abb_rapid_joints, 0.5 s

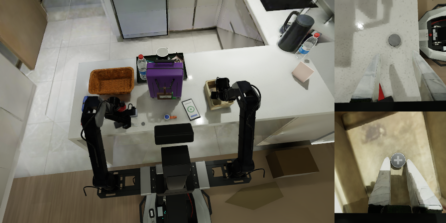R joints 2 131 -63 -12 -11 10, 474 -347 27, 52 -16 -84, -22 -97 6, 21. L joints -6 127 -59 13 -39 81, 332 192 46, 1 -65 -76, -100 -2 0, 44. Camera -141 27 1065, 46 -3 -89, -10 -100 -2
T_ROB_R: MoveAbsJ [2.2,130.7,-63.2,-12.0,-11.2,9.9], vmax, fine, tool0;
T_ROB_R: g_MoveTo 21.3;
T_ROB_L: MoveAbsJ [-6.4,127.2,-58.9,13.1,-39.1,81.4], vmax, fine, tool0;
T_ROB_L: g_MoveTo 43.8;

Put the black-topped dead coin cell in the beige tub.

T_ROB_R: MoveAbsJ [2.2,130.7,-63.1,-12.1,-11.2,10.0], vmax, fine, tool0;
T_ROB_R: g_MoveTo 35.3;
T_ROB_L: MoveAbsJ [-8.6,129.3,-57.4,7.3,-39.0,78.6], vmax, fine, tool0;
T_ROB_L: g_MoveTo 43.9;
